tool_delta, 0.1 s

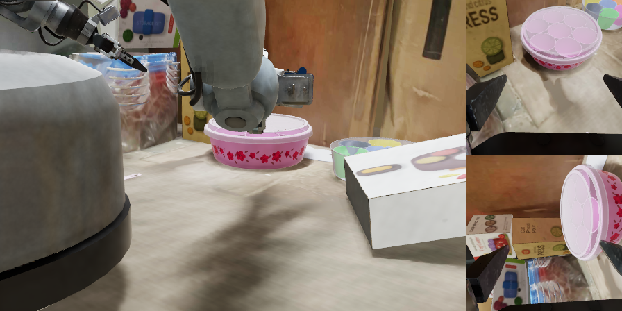R 50 104 837, 13 14 98, -2 99 -14, 101. L -198 76 997, 79 56 27, 32 0 -95, 101. Camera 291, 0 26 96, 100 -1 0

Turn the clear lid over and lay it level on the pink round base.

done
